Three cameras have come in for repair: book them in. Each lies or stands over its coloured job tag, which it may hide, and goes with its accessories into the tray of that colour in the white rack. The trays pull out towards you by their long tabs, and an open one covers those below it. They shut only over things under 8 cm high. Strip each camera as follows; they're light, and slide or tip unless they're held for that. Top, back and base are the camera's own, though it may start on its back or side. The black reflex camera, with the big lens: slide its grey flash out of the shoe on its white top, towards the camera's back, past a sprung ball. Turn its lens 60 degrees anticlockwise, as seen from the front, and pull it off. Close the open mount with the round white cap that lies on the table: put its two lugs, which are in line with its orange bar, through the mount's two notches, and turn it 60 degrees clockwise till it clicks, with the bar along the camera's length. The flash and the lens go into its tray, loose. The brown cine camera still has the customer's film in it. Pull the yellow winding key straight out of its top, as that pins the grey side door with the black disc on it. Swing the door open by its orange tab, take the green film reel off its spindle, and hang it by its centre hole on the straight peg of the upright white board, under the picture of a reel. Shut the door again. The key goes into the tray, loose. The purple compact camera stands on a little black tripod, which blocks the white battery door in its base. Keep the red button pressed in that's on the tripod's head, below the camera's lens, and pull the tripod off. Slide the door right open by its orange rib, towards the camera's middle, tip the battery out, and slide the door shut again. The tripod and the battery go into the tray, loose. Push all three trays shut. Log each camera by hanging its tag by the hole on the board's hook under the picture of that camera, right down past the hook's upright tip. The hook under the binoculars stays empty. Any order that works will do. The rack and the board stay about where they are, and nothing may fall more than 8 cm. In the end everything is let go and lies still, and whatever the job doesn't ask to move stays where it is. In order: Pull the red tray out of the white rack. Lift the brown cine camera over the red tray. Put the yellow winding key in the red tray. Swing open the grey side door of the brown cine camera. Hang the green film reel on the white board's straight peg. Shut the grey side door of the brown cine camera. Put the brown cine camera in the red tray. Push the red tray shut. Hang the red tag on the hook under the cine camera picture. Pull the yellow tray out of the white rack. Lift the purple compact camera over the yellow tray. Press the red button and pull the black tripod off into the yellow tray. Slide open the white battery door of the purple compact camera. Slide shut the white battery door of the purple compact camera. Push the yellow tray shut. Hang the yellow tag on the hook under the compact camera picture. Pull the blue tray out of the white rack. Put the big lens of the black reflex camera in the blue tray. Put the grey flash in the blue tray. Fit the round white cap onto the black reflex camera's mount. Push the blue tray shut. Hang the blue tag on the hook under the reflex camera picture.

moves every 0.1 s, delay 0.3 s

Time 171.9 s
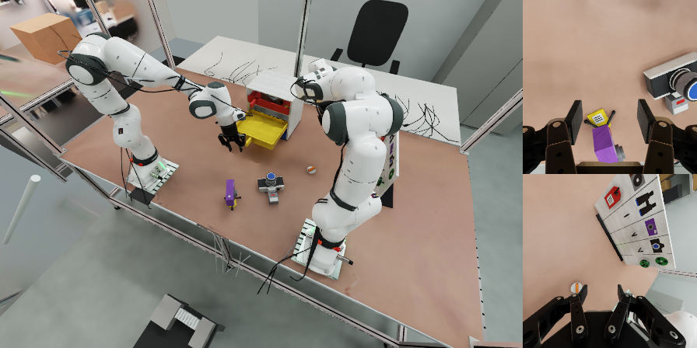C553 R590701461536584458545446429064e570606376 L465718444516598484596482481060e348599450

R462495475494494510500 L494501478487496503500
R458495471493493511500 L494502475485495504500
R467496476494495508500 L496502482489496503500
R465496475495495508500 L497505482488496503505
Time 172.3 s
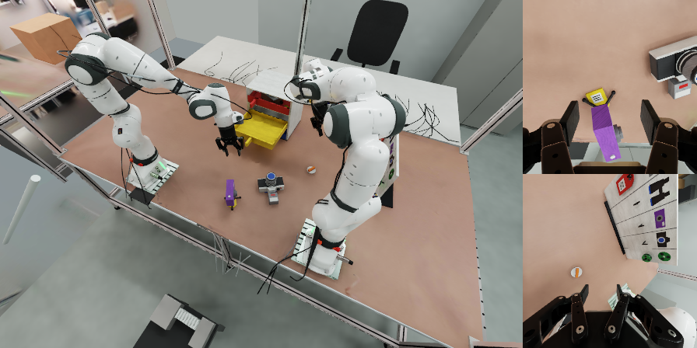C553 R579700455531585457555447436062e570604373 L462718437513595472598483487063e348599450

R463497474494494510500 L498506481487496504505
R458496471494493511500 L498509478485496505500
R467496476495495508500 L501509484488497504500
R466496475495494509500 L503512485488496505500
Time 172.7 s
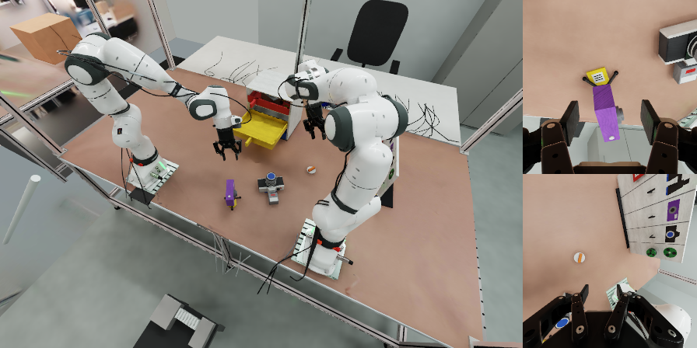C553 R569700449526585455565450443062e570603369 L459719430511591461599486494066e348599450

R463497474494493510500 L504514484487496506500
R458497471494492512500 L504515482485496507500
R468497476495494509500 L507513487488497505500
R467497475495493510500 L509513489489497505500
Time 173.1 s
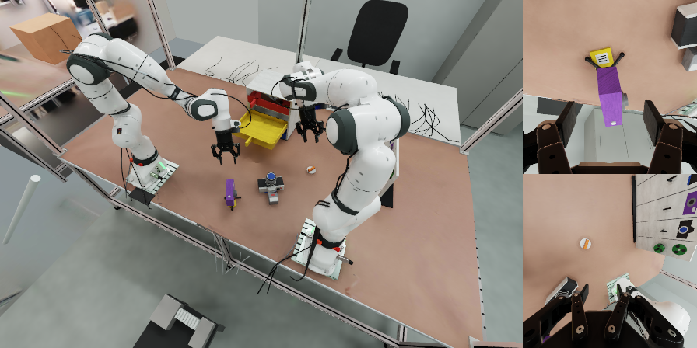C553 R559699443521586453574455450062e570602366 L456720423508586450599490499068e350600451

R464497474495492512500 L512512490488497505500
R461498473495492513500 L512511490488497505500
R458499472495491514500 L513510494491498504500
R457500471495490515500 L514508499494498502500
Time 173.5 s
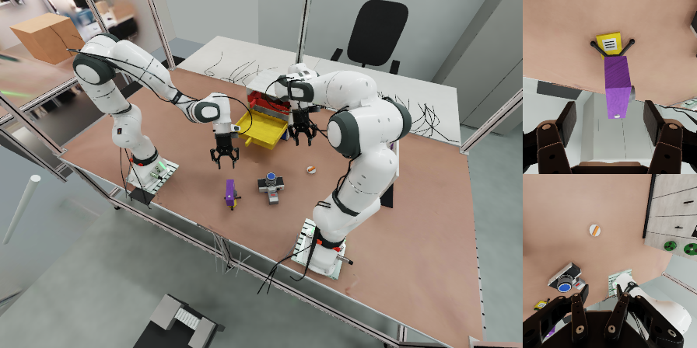C553 R547699437515586451584463460062e569601363 L454723418505579439600496503068e354600452

R463500475496491514500 L514505501497499501500
R464502477497490514500 L513503502
R466502479497490515500 L512502502
R468503481498491514500 L511503503
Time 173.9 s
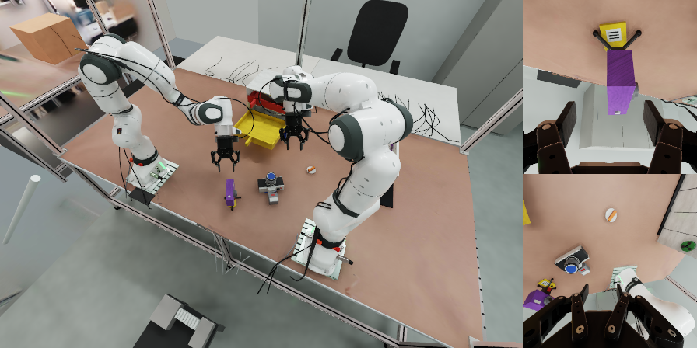C553 R535699429508585448592474472062e569601360 L454725416503575434600500504068e358601453

R472503483498492513500 L510504502
R476503486498493512500 L507504501
R479502487499494511500 L504503500
R482502489499495510500 L502501499
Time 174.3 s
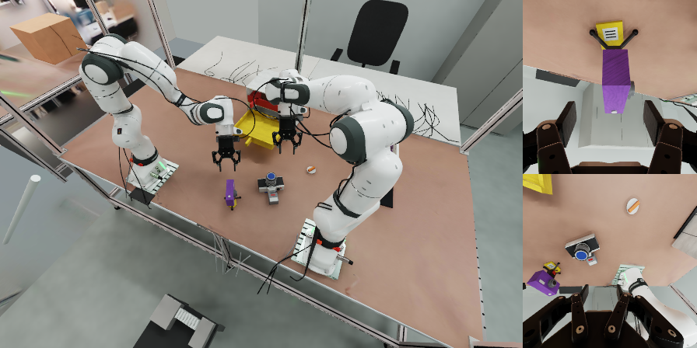C553 R527700425503585447597486482062e569600358 L456725416504575434600500505068e359602453

R485501491499496508500
R486501491499496508500 L499498500
R486501492499496508500 L498498500
R486502492499496509500 L498498500
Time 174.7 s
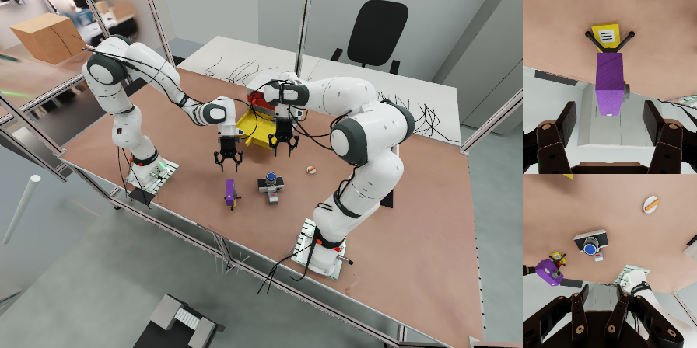C553 R523701422498584446599496489062e569600357 L458726417503574433600500505068e362602454

R486502492499496509500 L498498500
R489501493499498506500 L498498500
R492500495499500504500 L498498500
R493499496 L498498500
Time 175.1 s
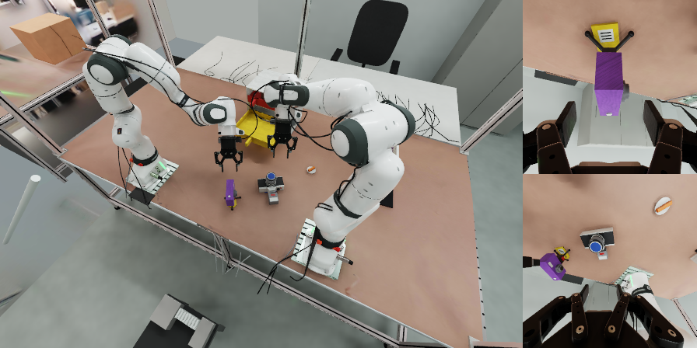C553 R520702420494584446600504495062e570600357 L458726417503574433600500505068e362602454

R493498497 L498498500
R494498497 L498498500
R494498497 L497499500
R495499497 L497500500
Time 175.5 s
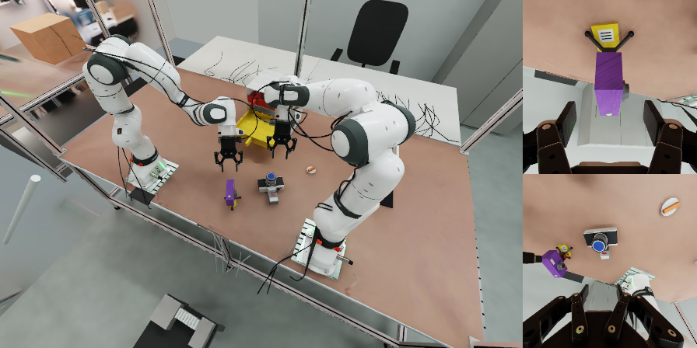C553 R519702420493583445600507497062e570600356 L458726417503574433600500505068e362602454

R497499498 L497501500
R498500499 L497501500
L498501500
hold
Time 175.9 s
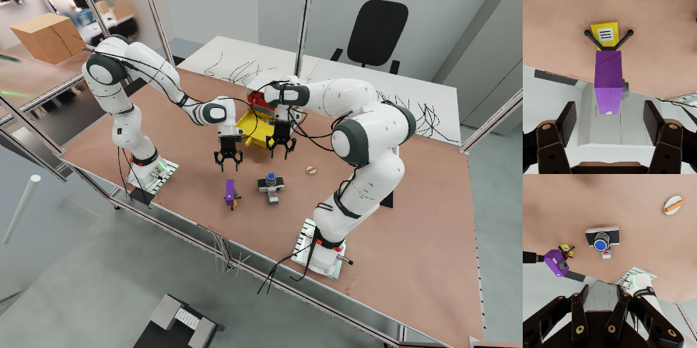C553 R518702419491583445600508496062e570600356 L458725417503574433600500505068e362602454

hold
hold
hold
L502509493
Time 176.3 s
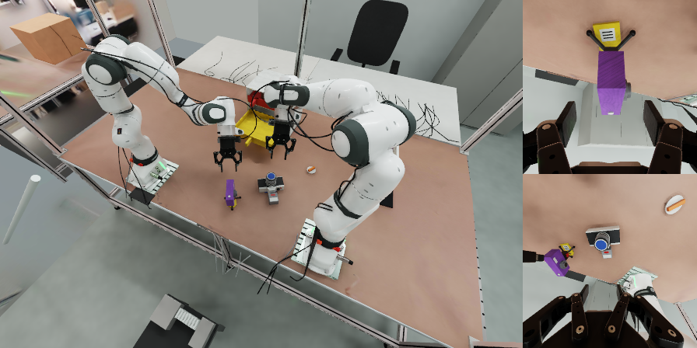C553 R518702419491583445600509496062e570600356 L457726417503574433600500505068e361602454

L503518486
L503526481
L505532478501501500500
L506535478
L507535478
L508529483
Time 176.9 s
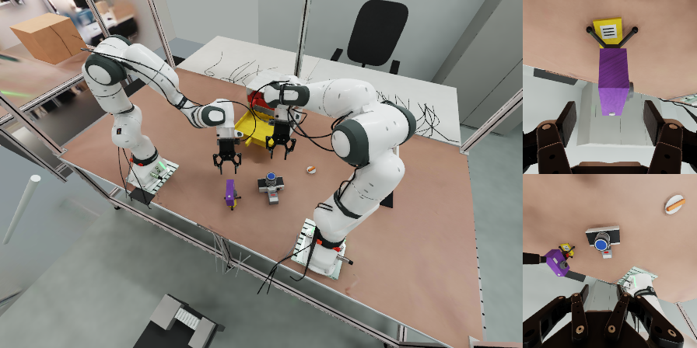C553 R518702419491583445600509496062e570600356 L456728413504574433600500505068e362602453

L509522488
L511515493
L512510495
L512508496
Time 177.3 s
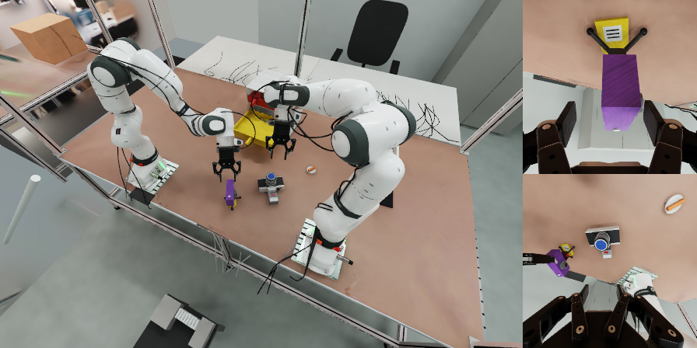C553 R517702419491583445600508496062e570600356 L455736407503575433600501505068e367604452

L511508496
L511508496
L511508496
L511508496
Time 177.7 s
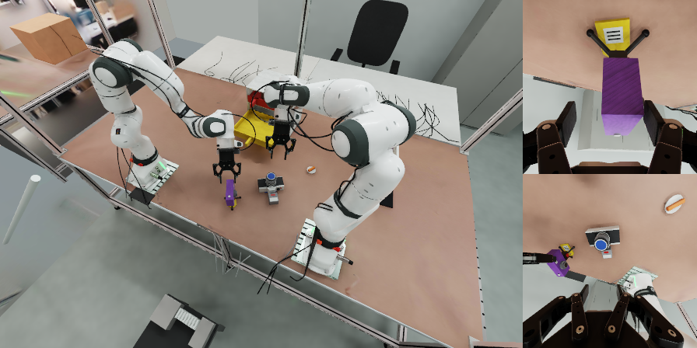C553 R517702419491583445600508496062e570600356 L455737406503575433600501505068e368605452

L511508496
L510507497
L507506498
L504503500499500500460
L502501501499500500460
L500498502500500500460
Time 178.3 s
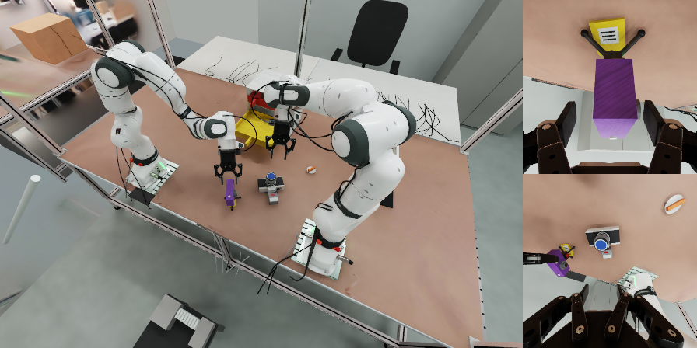C553 R518702419491583445600508496062e570600356 L457738405503575434600500504068e370606452

L499497502500500500460
L498497502500500500463
L498497502500500500463
L498497502500500500463
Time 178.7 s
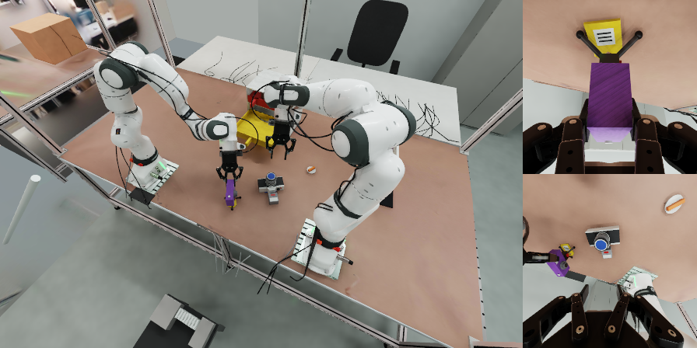C553 R518702419491583445600508496062e570600356 L459740405503574433600500504037e373607453

L498497501
L497497500
L497497500
L497497500
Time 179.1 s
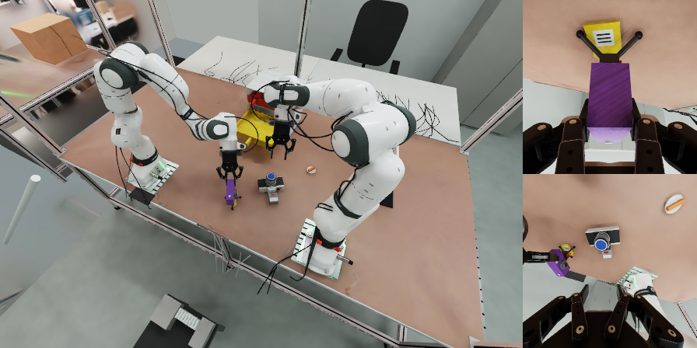C553 R518702419491583445600508496062e570600356 L459740405503574433600500505037e373607453

L497493500
L497488500
L497478500
L496469500
L495458501
L494452502
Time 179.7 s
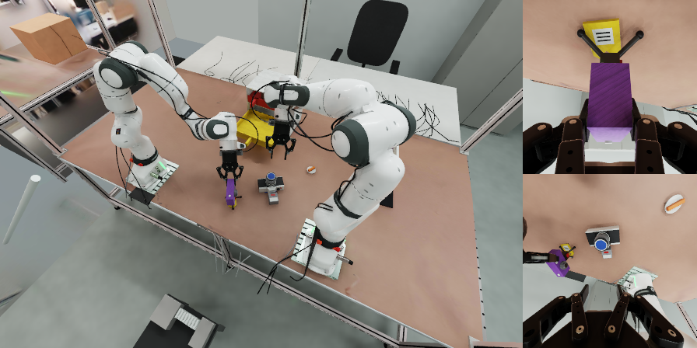C553 R518702419491583445600508496062e570600356 L459738405504574433600499504037e371606453

L492463503502500503490
L492477504502500503490
L492491504502500503490
L492500503502500504490
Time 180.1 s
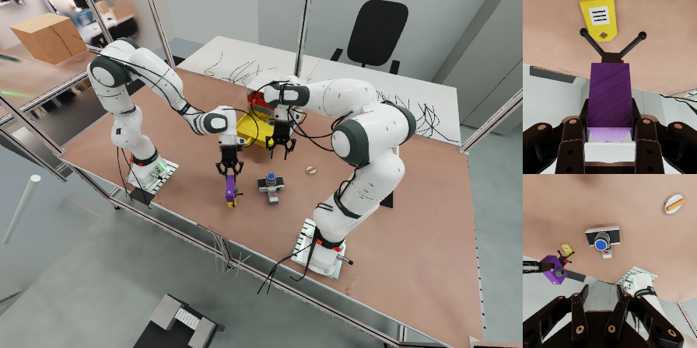C553 R518702419491583445600508496062e570600356 L460728405504573432600498504037e366604452

L493502503502500504490
L495501503502500504490
L497500502501500503490
L499499501
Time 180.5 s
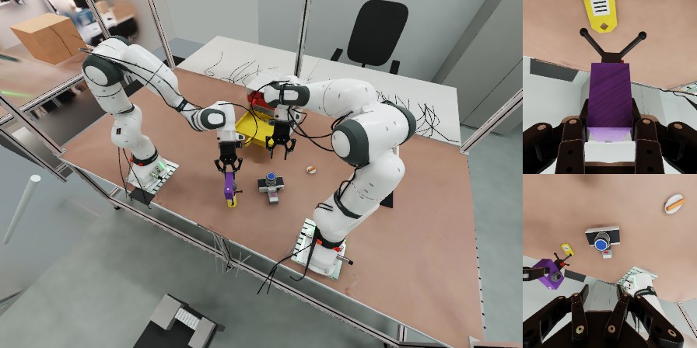C553 R518702419491583445600508496062e570600356 L459724405505573432600497504037e361602452

L500498501
L501498500
L502498500
L502498500
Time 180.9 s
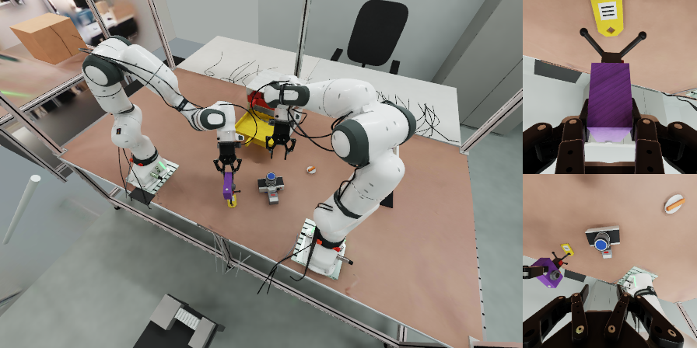C553 R518702419491583445600508496062e570600356 L458724405502574433600500504037e361602452

L502498500
L502498500
hold
hold
hold
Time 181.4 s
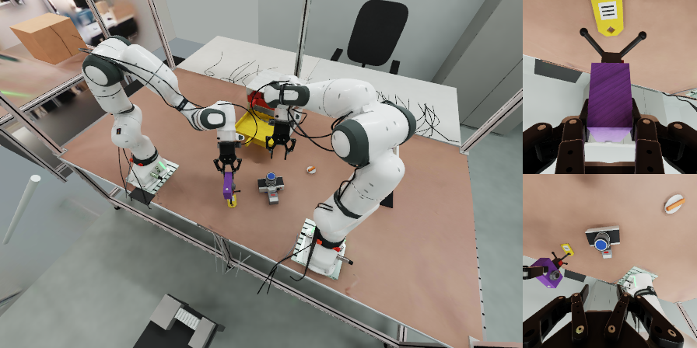C553 R518702419491583445600508496062e570600356 L458724405502574433600500504037e361602452

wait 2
R500499501502495502500 L499497500505503500490
R500499501504490505500 L499493501510505500490
R498497504507484509500 L501486502516509500490
R498495506509480511500 L502480502519511499490
R497491508511477512500 L504478503520512498490
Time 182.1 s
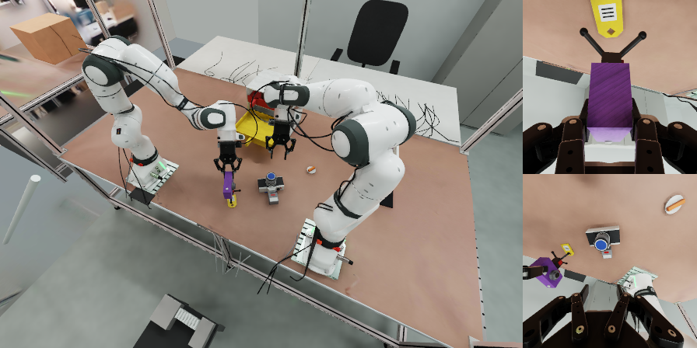C553 R517702419491583445600509497062e570600356 L458724406501576435600501502037e361602452

R497487510512475512500 L505478504520513497490
R497484513513474512500 L505480508521514497490
R496482515513474511500 L506482509521514496490
R495481518513474510500 L507482511520514495490
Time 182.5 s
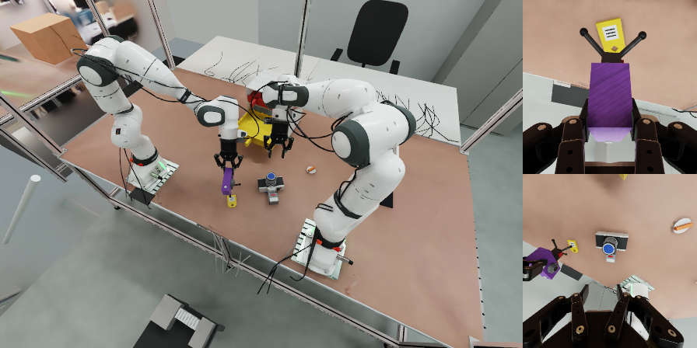C553 R515702421490585449597521515062e570600356 L458719410494588452600502491037e358601450

R494480520513473509500 L508482512520514495490
R492480522513473508500 L508482514520515494490
R491479523513473507500 L508482515520515494490
R489479525513472507500 L508483516519515493490
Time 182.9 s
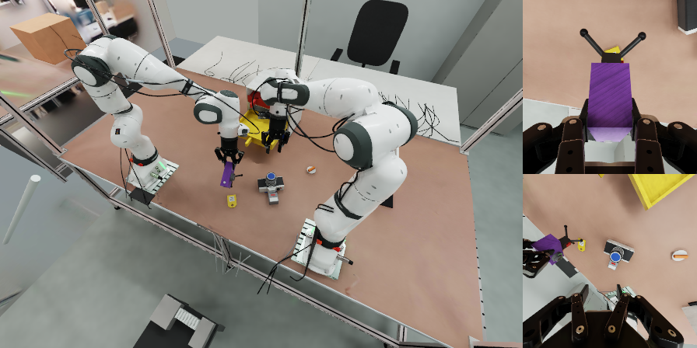C553 R511696427489590457585531543062e570600354 L460712416493597479597502476037e355601449

R488479527512472506500 L508483516519515492490
R487480530512472506500 L509483517519516491490
R485482532511472505500 L508483517519516491490
R484484533511472504495 L508484518519516490490
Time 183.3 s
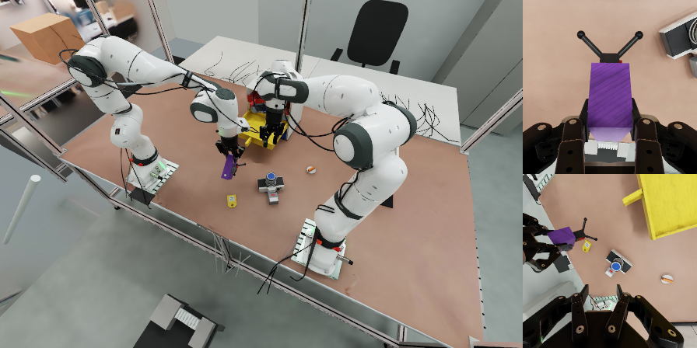C553 R506690433489593466568532566062e570600354 L462707424498600502593503464037e352600448

R484485534511472504495 L507485518519516490490
R484485534511471503495 L506487519518517489490
R484485534511471503500 L507488518517518487490
R484486533512471502500 L507489518517518486490
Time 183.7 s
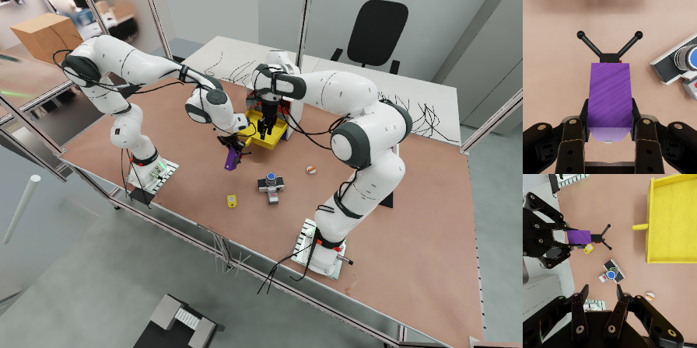C553 R502684440489596472548529582060e568600356 L465701432507597521588503453037e349600447

R484487532512472502500 L506490519517518485490
R485489531511472501500 L505490519516518485490
R486490529511471500500 L504490518516518485490
R487492528511471500500 L504489517516518485490
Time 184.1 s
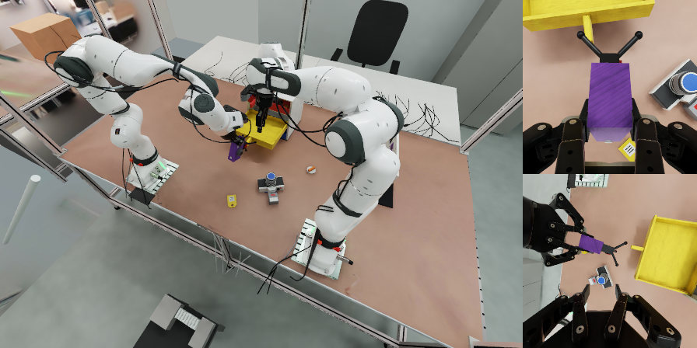C553 R496679449490598481520520596057e565601360 L469695442525588540580504441037e342599446

R488494526511472500500 L503490515515518485490
R493497520508479499500 L501494507510514489490
R495499517508480498500 L499495505509514490490
R496500515508481498500 L500495503509514490490
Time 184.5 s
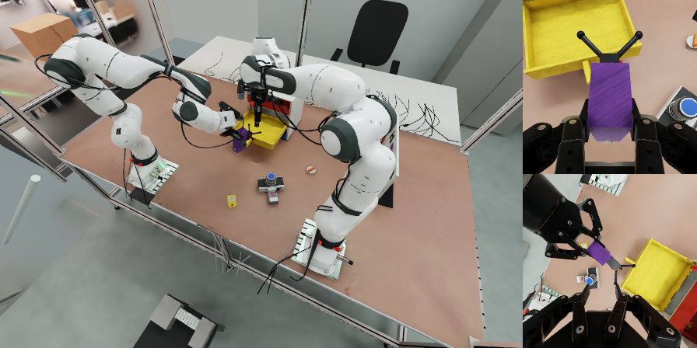C553 R492677455491599488496512599057e563602363 L472691449542576549573503432037e335599444

R496500514508481498500 L501495502509513490490
R498500511506486498500 L499499498505510493490
R499501510506486497500 L499499496505510494490
R499503510507484497500 L500498495505510494490
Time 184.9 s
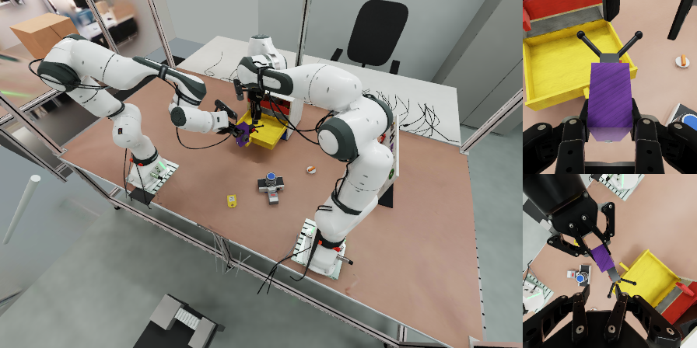C553 R489677459491599493477505597057e561603364 L473688454556565552566503425037e330600442

R498505510508482497500 L500498495505511493490
R499505508506486498500 L499500493503509495490
R501507506506485497500 L497502492502507498490
R503509504507484497500 L496503490501506500490
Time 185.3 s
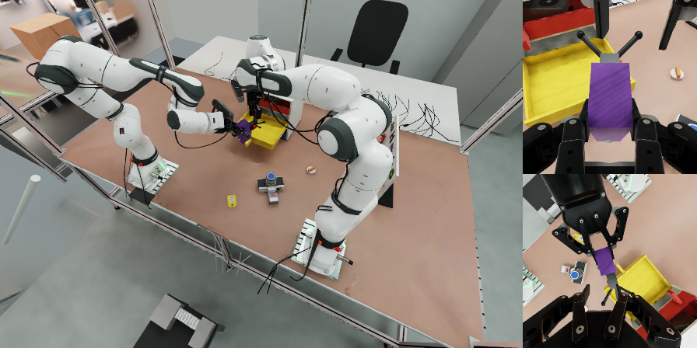C553 R487677462492600498463499593057e561603364 L474686457565555552561503421037e327600440

R504509503506486497500 L497503488500505501490
R505507500505490497500 L497503488500505501490
R506504499503494497500 L498504488500505501490
R507502499503495497500 L497503491500504501490
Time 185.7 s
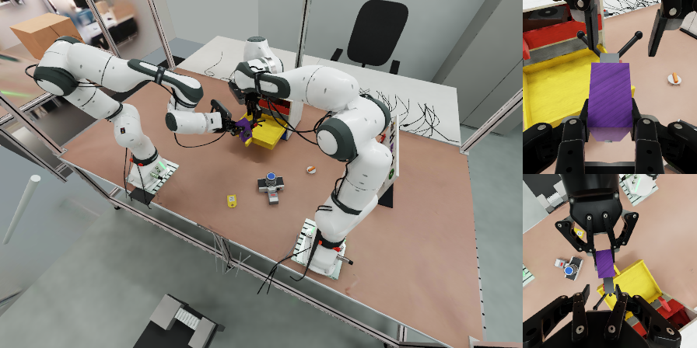C553 R486679464492600501452495587057e560603365 L474685458567553552560503420037e326601439

R507501499503496498500 L498502495500503501490
R506501499503496498500
R506500498502497498500
R505499497
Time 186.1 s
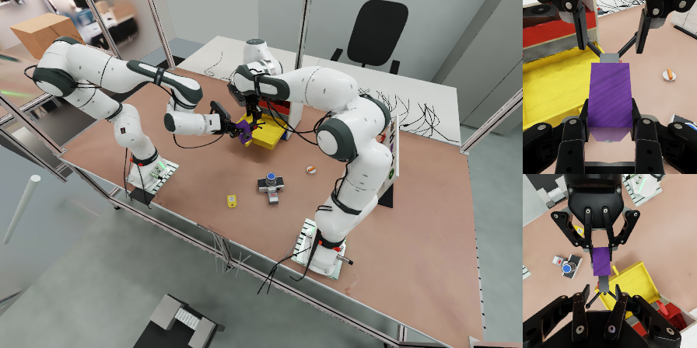C553 R486679464493600502449495586057e560603364 L474686455569553549557502418037e326601438

R505498498
R504498499
R503499500
hold
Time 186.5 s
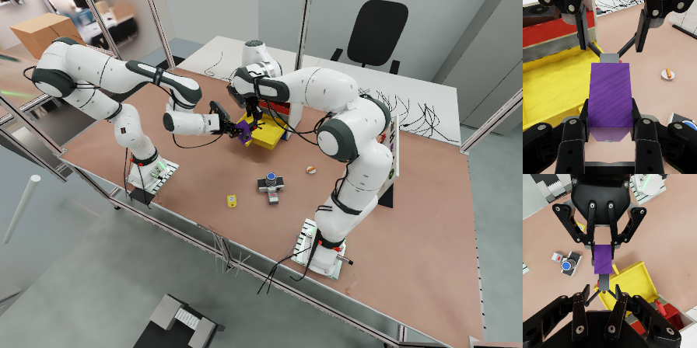C553 R487680463495600504446494584057e561603364 L473686455569553549556503417037e325601438

hold
hold
hold
hold
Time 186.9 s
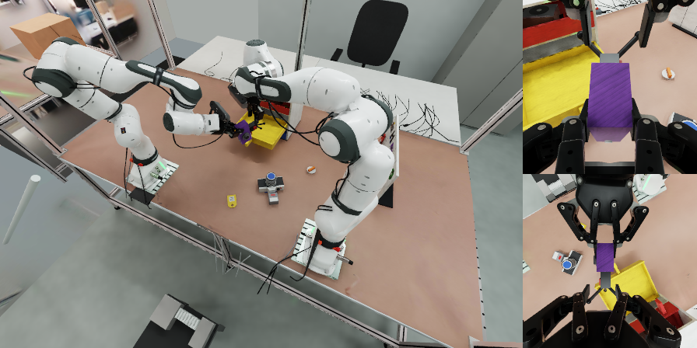C553 R488679463495600504446494584057e561602363 L473686455569553549556503417037e325601438

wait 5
R499512504
R499523507500498500500
R499531507
R499535506
R499526504
R499518502
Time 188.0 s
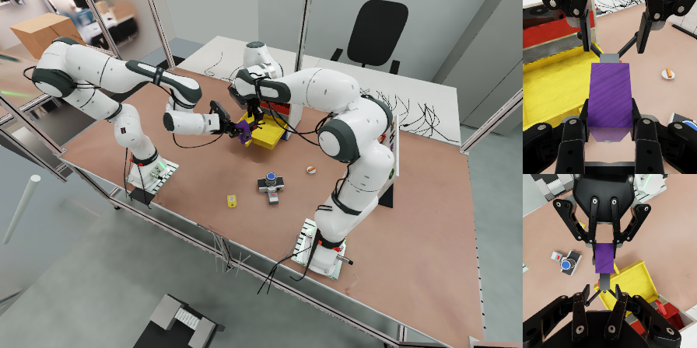C553 R488682464494600504446493584057e561603363 L473686455569553549556503417037e325601438

R499510501
R500505501
R500503501
R500503501
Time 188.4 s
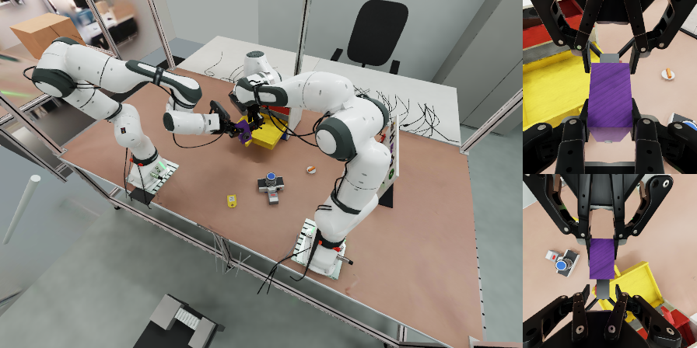C553 R487691465494600504445494583057e560603366 L473686455569553549556503417037e325601438

R500503501
R500503501
R500502501
R500502501
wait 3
R500501500500500500460
R500500500500500500460
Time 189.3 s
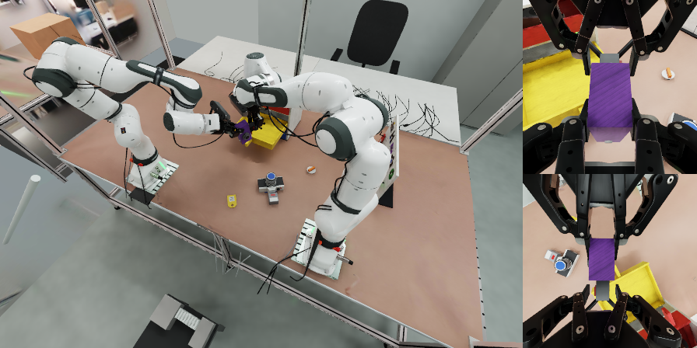C553 R487691465494600504445494583057e560603366 L473686455569554548556503417037e325601438

R500499500500500500460
R500499500500500500460
R500499500500500500473
R500499500500500500473
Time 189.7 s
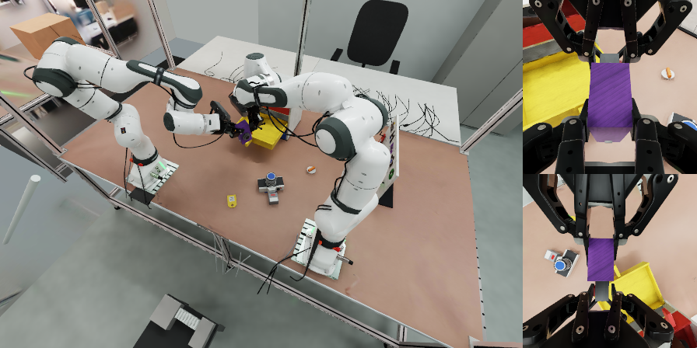C553 R487692465494600504445494583033e560604366 L474686455569554548556503417037e326601438

R500499500500500500473
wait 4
R503499502
R506498503
R508497505
R510497507
R509497506
R510497506
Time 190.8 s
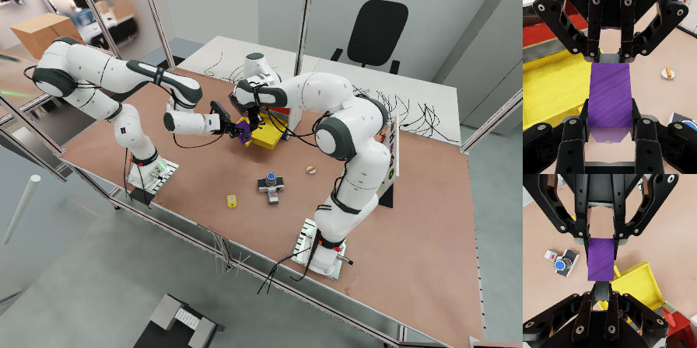C553 R487692465494600504445494583027e560604366 L474686455569554548556503417037e326601438

R510496506
R509496505
R510496505
R511496506
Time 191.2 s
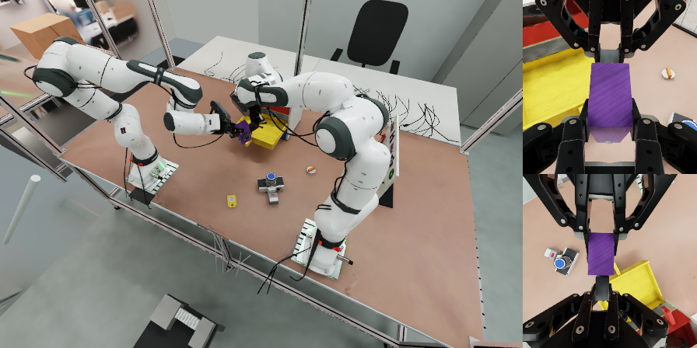C553 R489692466494600504444494583027e560604366 L474687455569554548556503417037e326601438

R510496505
R507496504
R504496501 L499500502
R501496499 L498501504
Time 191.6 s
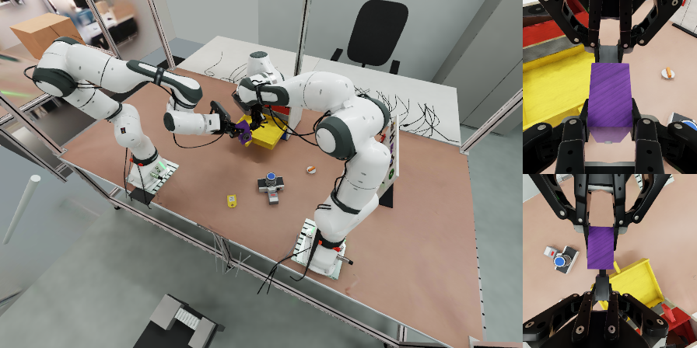C553 R491692468495600504445493583027e560604366 L474686455569554548556503417037e326601438

R500496499 L498501504
R500496499 L498501504
R500496499 L498501504
R501496499 L498501504
R500497498 L498501504
R500498497 L498501503
R499499497 L498501503
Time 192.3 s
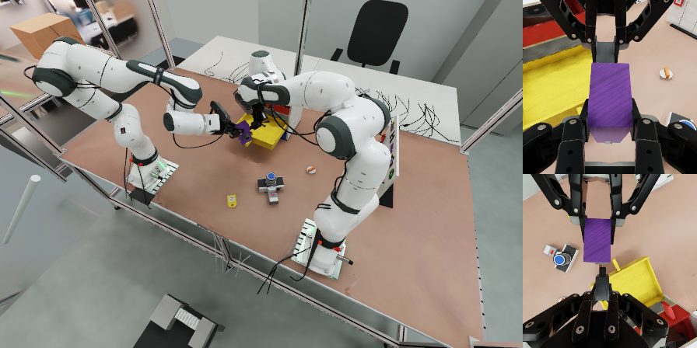C553 R492691469494600504445493583027e561604366 L474686454569554548555503417037e326601438

R499499497 L499500502
hold
hold
hold
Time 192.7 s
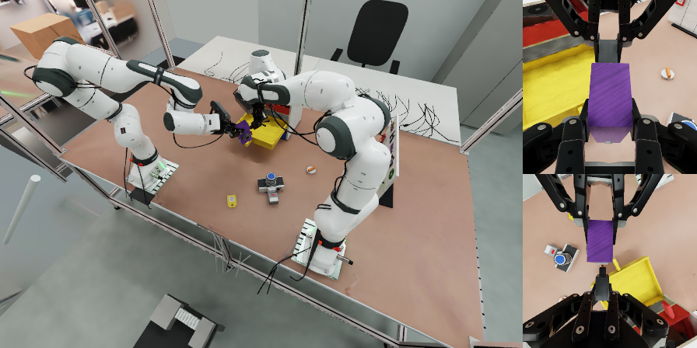C553 R492691469495600504445494583027e561603366 L474686455569554548556503417037e326601438

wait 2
R511498507
R523496515
R526497520504499502490
R525499523509498504490
R517511527515497506490
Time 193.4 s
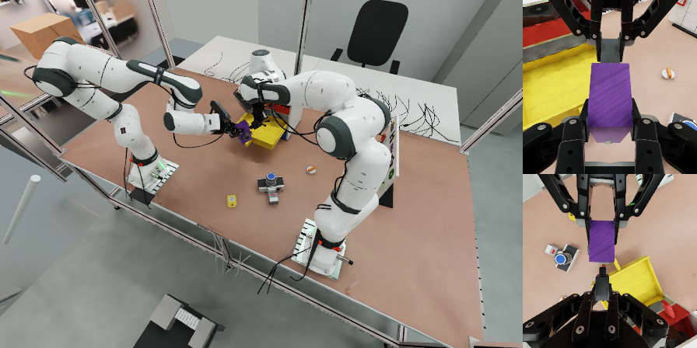C553 R494690469495600504445494583027e561603366 L474686455569554548556503417037e326601438

R513523529519496507490
R510525519516496505490
R509531517515496504490
R506533519516496503490
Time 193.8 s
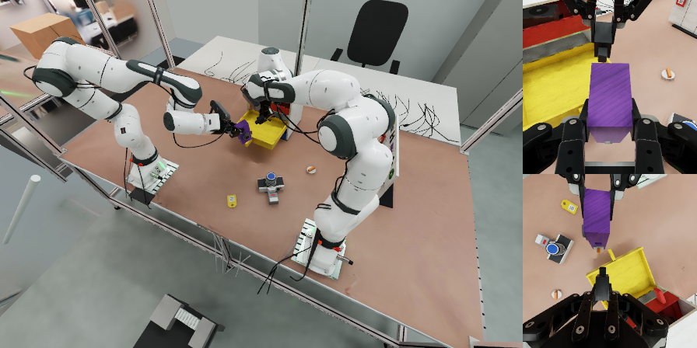C553 R500690478491599513444484581027e563603366 L474686455569554548556503417037e325601438

R505533521516496503490
R504538522517496503490
R503543524518496503490
R501542522517496502490
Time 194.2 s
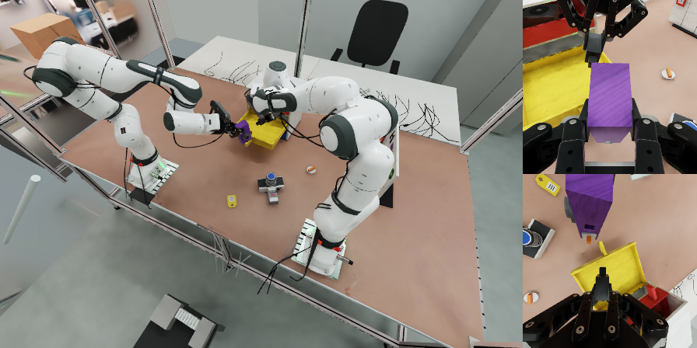C553 R500698485485595528443469576027e564603365 L473686455569554548556503417037e325601438

R500541517516496502490
R499538513516497502490
R499537508512498502490
R498536502507499502490
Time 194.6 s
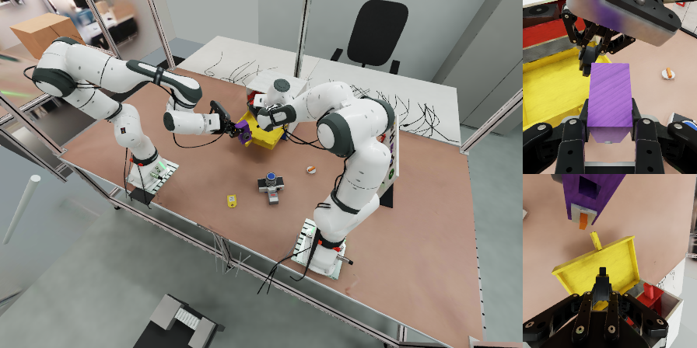C553 R501708491480588543442454567027e562604369 L473686455569554548556503417037e325601438

R495533499503500502490
R494527499
R493522499
R494518498
